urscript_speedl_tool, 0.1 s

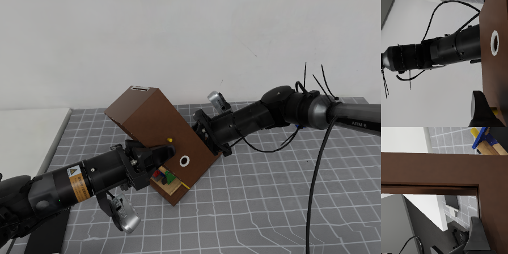R -18 413 305, -86 52 -3, 51 84 -16, 34. L -56 309 222, 82 17 54, -56 44 71, 21. Camera 597, -2 75 66, 100 3 0

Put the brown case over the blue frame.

speedl(in_tool([0.002, 0.004, 0.001, 0.00, 0.00, 0.00]), a=5) # right
rq_move(255) # right
speedl(in_tool([-0.003, -0.003, 0.000, 0.00, 0.00, 0.00]), a=5) # left
rq_move(201) # left
